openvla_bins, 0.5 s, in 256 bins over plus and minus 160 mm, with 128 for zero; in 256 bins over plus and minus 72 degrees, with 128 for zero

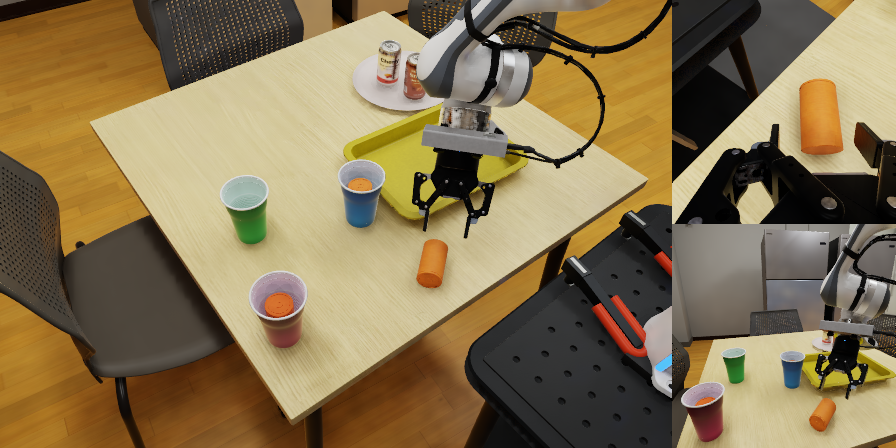R 197 14 999, -15 98 9, -97 -17 19, 70. Camera 836, -1 -66 -75

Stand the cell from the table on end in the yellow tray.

128 128 128 128 128 128 203
